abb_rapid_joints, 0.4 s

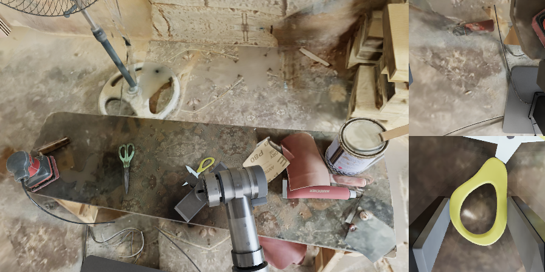R joints 127 -65 -113 -81 48 92 -35, 484 -288 21, 21 29 -94, 82 -58 0, 36. L joints -116 -87 104 -110 -12 135 -22, 454 432 155, -1 1 -100, 4 -100 -1, 80. Camera 315 -461 727, 43 24 -87, 18 -97 -18
T_ROB_R: MoveAbsJ [127.4,-64.5,-112.9,-81.1,47.7,91.5,-35.1], vmax, fine, tool0;
T_ROB_R: g_MoveTo 35.6;
T_ROB_L: MoveAbsJ [-116.4,-86.7,104.1,-109.5,-12.4,134.6,-22.0], vmax, fine, tool0;
T_ROB_L: g_MoveTo 80.0;

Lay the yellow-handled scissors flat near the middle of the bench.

T_ROB_R: MoveAbsJ [127.2,-64.6,-113.0,-80.7,47.6,91.0,-35.3], vmax, fine, tool0;
T_ROB_R: g_MoveTo 59.2;
